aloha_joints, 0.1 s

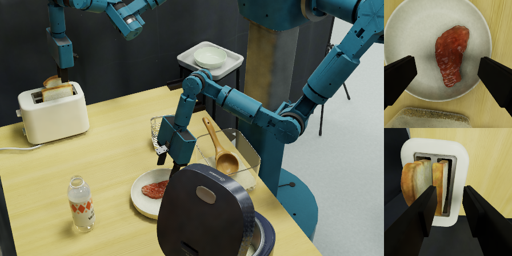R joints 154 -80 58 65 35 -115 36, 584 -421 244, 8 0 -100, 17 98 1, 30. L joints -113 -106 154 -80 1 95 -56, 496 51 98, 30 -5 -95, -16 -99 0, 72. Torso joints 313. Base. Head -3 53. Camera 1154 978 1170, -50 -60 -62, -77 63 0
[-1.978, -1.850, 2.682, -1.403, 0.015, 1.654, -0.975, 1.00, 2.694, -1.404, 1.010, 1.135, 0.618, -2.001, 0.634, 0.41, 0.313, 0.000, 0.000, 0.000, -0.045, 0.918]

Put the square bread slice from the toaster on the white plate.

[-1.975, -1.855, 2.684, -1.397, 0.016, 1.652, -0.977, 0.99, 2.724, -1.412, 1.051, 1.045, 0.559, -1.991, 0.624, 0.39, 0.313, 0.000, 0.000, 0.000, -0.043, 0.917]
